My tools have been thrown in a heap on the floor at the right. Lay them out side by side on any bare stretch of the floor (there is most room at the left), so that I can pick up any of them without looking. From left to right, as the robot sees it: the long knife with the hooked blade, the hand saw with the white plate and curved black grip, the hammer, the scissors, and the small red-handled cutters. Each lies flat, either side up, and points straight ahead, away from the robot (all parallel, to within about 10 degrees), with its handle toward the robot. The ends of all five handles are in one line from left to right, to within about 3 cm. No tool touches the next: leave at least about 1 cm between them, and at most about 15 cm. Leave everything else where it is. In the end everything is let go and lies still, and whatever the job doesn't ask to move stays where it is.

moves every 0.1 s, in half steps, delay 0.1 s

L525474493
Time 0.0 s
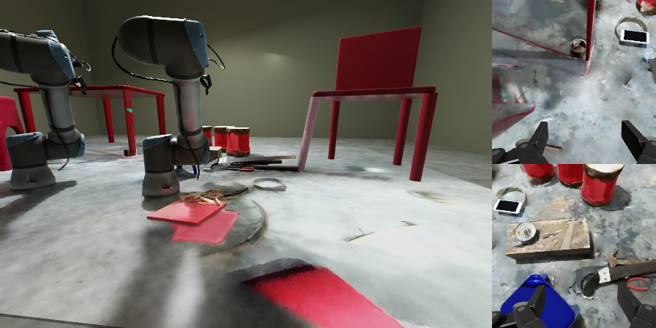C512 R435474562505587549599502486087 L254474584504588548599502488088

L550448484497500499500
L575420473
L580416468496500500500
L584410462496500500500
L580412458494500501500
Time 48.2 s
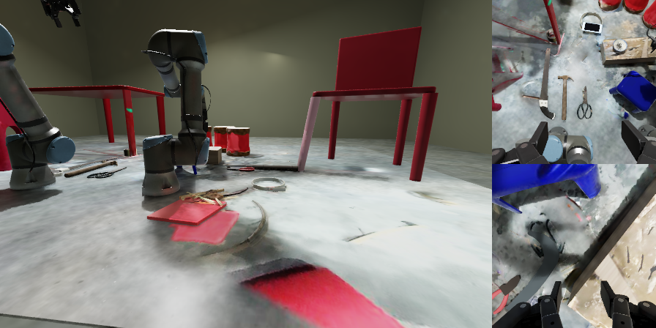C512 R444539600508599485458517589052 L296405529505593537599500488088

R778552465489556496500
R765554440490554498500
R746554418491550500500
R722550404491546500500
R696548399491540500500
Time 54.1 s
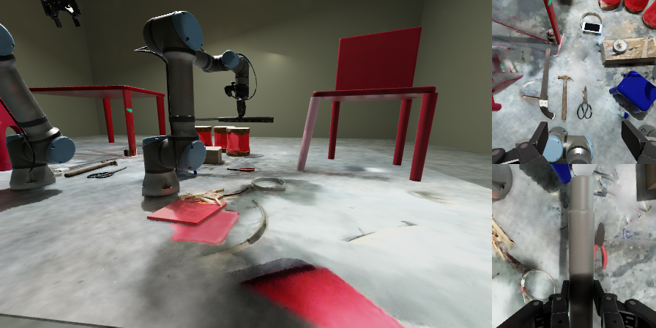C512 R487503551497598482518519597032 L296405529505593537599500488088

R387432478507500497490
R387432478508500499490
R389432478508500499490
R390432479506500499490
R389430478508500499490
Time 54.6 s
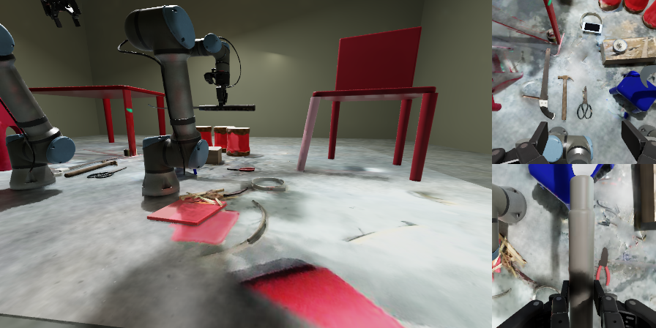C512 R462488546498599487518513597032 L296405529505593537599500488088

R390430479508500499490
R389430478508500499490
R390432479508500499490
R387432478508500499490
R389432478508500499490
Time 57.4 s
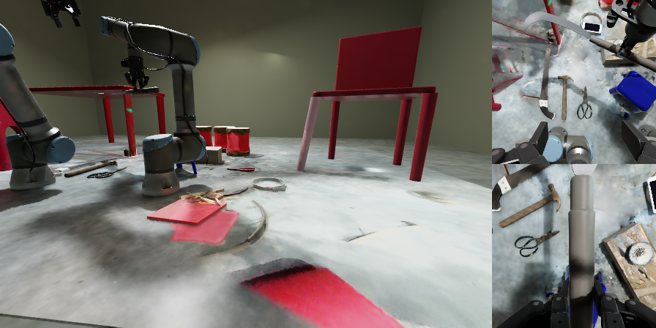C512 R338470582498600501559500581032 L296405529505593537599500488088

R247630548499538503490
R248642530498540501490
R254654508498540501490
R262662489498538501490
R276670471498536501490
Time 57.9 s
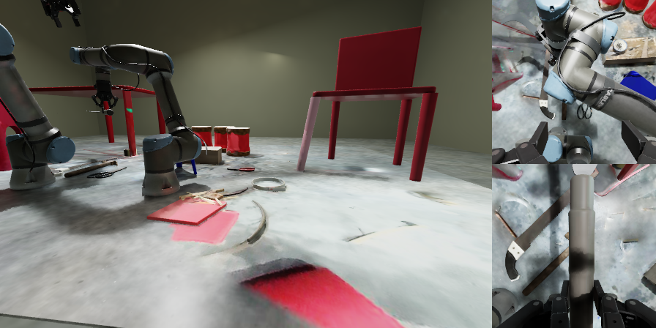C512 R276505590497600500583502556032 L296405529505593537599500488088

R292672458496534502490
R313670446496534502490
R332662439496530502490
R355654436497528499490
R377638437497524499490
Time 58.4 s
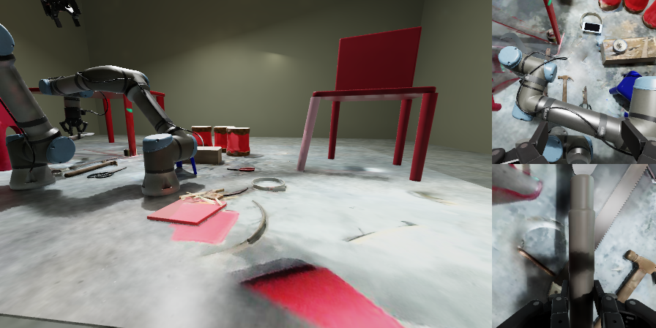C512 R235543579496600499594504534032 L296405529505593537599500488088

R402622439497520499490
R423598447498516501490
R446574458498512501490
R466544474500508500490
R485520487
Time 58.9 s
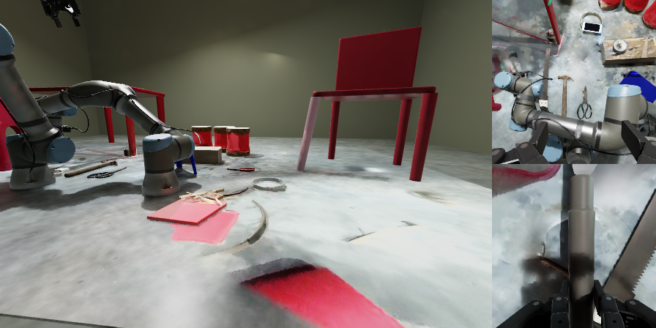C512 R219564568497600498598504522032 L296405529505593537599500488088

R493506494
hold
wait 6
R500504500500514500490
R500508500500528500490
R502514499500538500490
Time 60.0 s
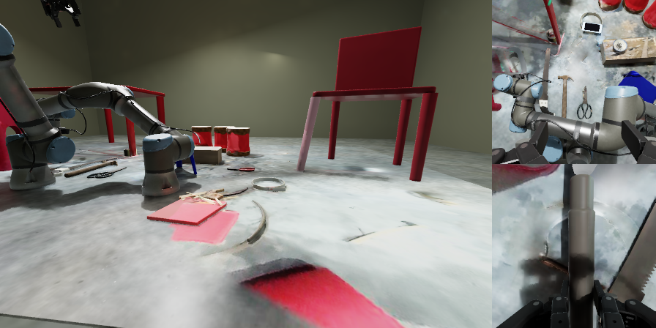C512 R218565568496600498598504517032 L296405529505593537599500488088

R502514499501536502490
R502512499501536502490
R500508500501536502490
R500514500500526500490
R500522500500514500490
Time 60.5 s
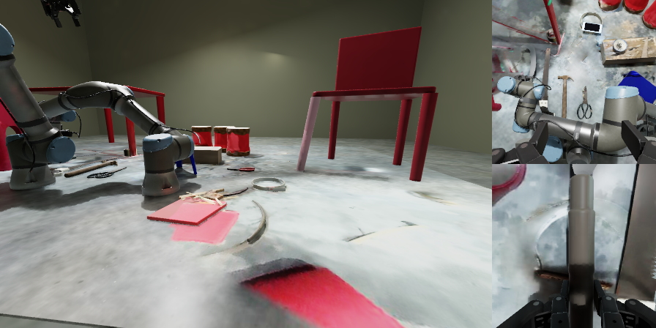C512 R218569567496600500599504486032 L296405529505593537599500488088

R500530500500506500490
R502528499
R502520499
R502516499
R502512499500502500514
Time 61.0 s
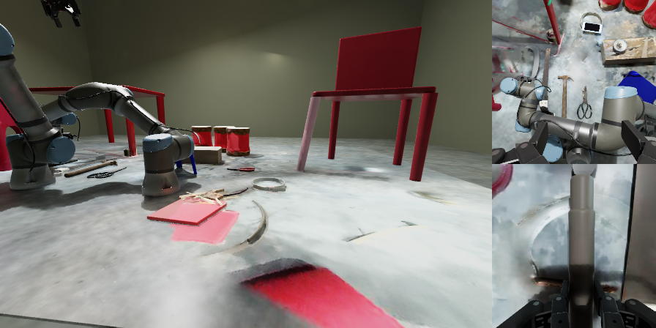C512 R218573567495600500599505483032 L296405529505593537599500488088

R502508499500502500513
R502502499500500500513
R502500499500500500507
hold
hold
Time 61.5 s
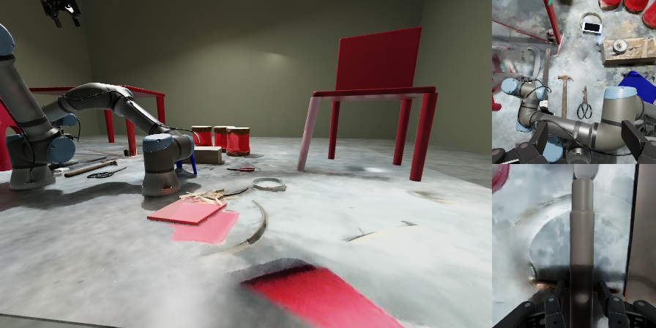C512 R218575567495600500598505483045 L296405529505593537599500488088

hold
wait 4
R502462499
R502422499
R508384503
R513376505
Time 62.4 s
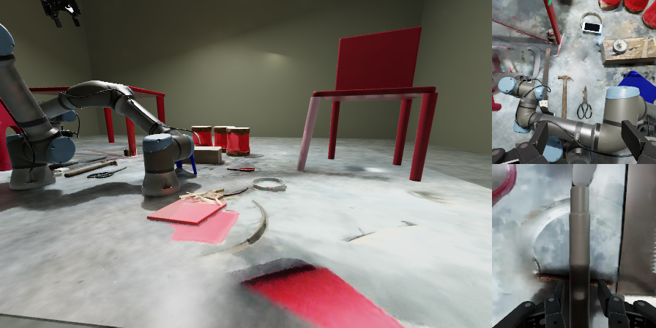C512 R218563567495600500598505483045 L296405529505593537599500488088

R542384510
R564392515
R591412518501500497505
R599422521501500497505
R607430522501500497505
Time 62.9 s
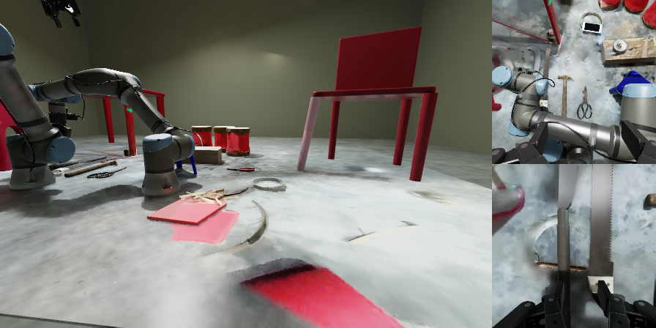C512 R230542569496600500598504483047 L296405529505593537599500488088

R607428522
R606428520
R607430522499500498500
R607430522
R605430523
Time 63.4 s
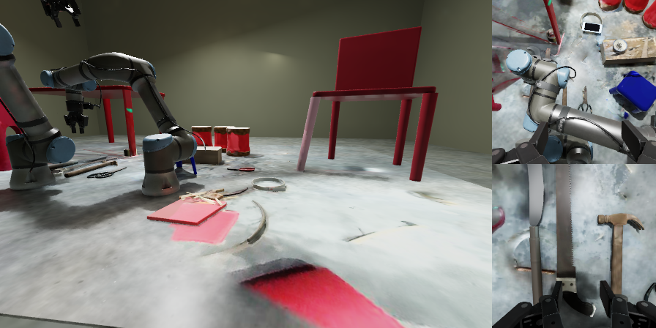C512 R254526574497600500598503483050 L296405529505593537599500488088

R606428520
R606430520499500498500
R606430520499500498505
R607430522501500497505
R606430520501500497506
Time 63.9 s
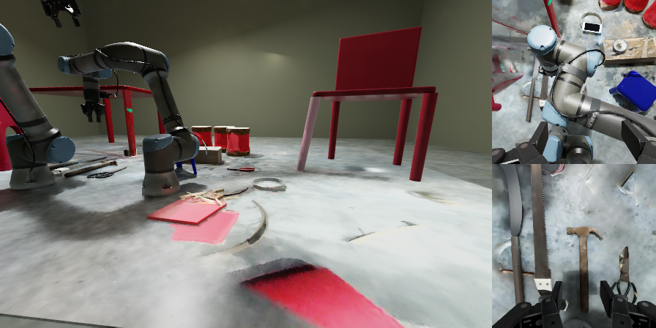C512 R280508579498600500598502483055 L296405529505593537599500488088

R608430520
R606430520
R607430522
R568456515
R530480508
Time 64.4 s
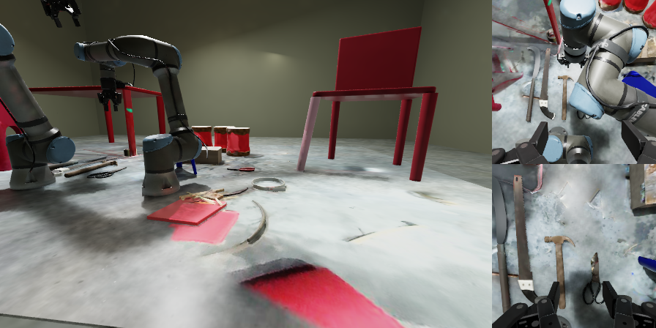C512 R303493583499600500599501483056 L296405529505593537599500488088

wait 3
R508504507499502498500
R535514528499510498500
R575530559499520498500
R621550588500532500500
R665562603502540499500
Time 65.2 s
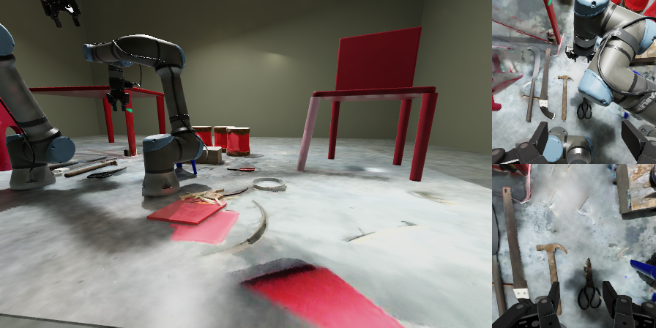C512 R311496590500600500597500475056 L296405529505593537599500488088

R708574610502550499500
R745584605501556497500
R779594589499562498500
R686562548499540498500
R701564528499544498500
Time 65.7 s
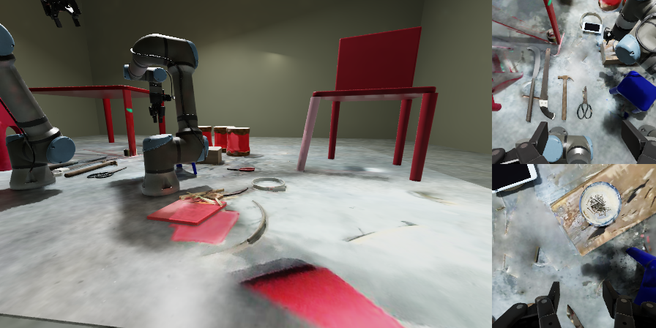C512 R362514612501600500579499439056 L296405529505593537599500488088

R737576510501552497500
R715568506502546499500
R712568479502546499500
R733574452500552500500
R710568454499546498500
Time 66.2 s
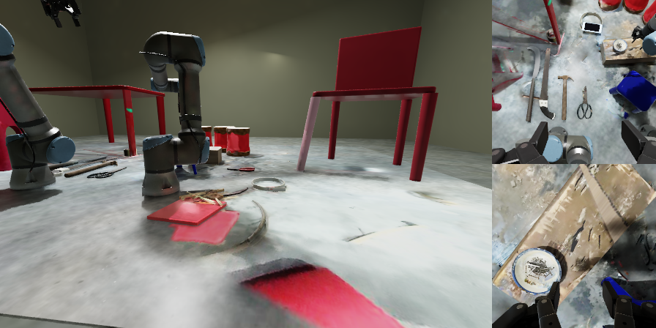C512 R408529613502600500554499416056 L296405529505593537599500488088

R693562433499544498500
R701570405499548498500
R677562411499544498500
R651556401499542498500
R645558384499544498500
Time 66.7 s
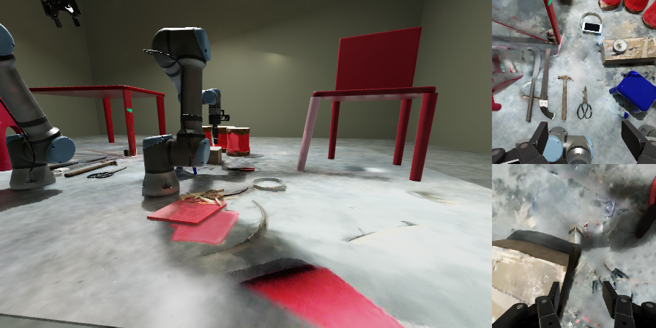C512 R453545595503600498519498402056 L296405529505593537599500488088

R684574338499556498500
R641562351500546500500
R606550369500538500500
R572538397500530500500
R541522435499518498500
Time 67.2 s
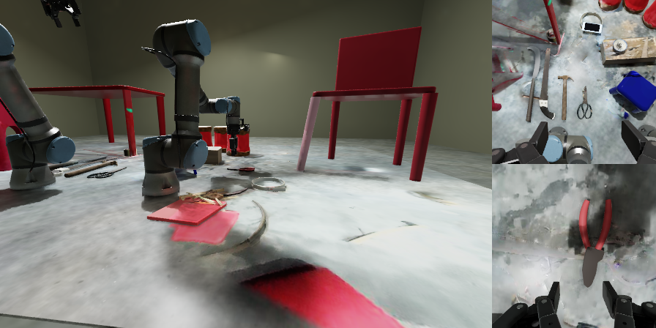C512 R485559563502600497483497401056 L296405529505593537599500488088

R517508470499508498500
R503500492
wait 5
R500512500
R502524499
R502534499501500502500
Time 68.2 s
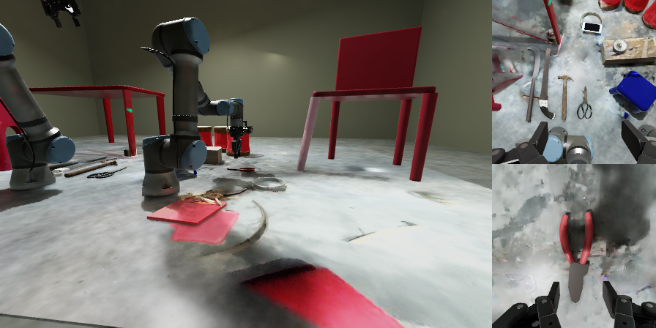C512 R487561559503600496480497402056 L296405529505593537599500488088

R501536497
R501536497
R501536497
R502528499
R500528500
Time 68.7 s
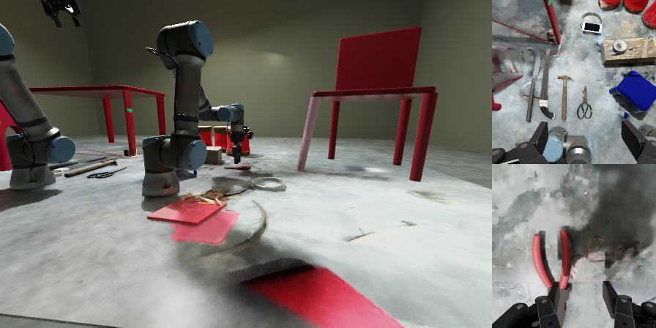C512 R488568559502600497480497402056 L296405529505593537599500488088

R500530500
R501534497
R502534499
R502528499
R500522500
